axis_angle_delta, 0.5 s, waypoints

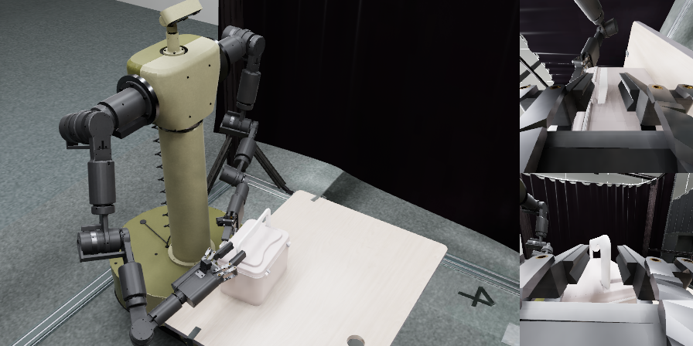R 455 -308 194, 20 96 20, 98 -20 -1, 39. L 346 -213 101, 42 -91 0, 0 1 -100, 36. Camera 1208 -1302 1319, -46 69 -56, 83 56 0

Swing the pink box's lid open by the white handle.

right position: 0.1 0.1 0.1; rotation: 0.38 0.77 -0.51 0.1; gripper: 1.3
left position: 0.0 -0.1 0.0; rotation: 0.71 0.68 0.19 0.1; gripper: 0.8
